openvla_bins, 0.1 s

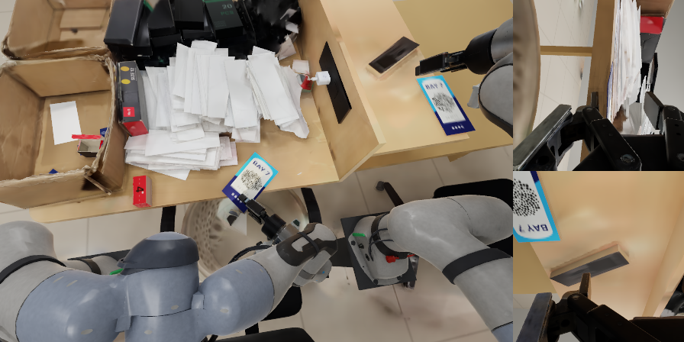R 427 -243 595, -10 -16 98, -99 13 -8, 88. L -46 100 852, -73 -60 32, -6 -42 -91, 51. Camera 852, 5 -34 -94

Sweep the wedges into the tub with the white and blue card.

128 128 128 128 128 128 255 128 127 129 130 128 128 173
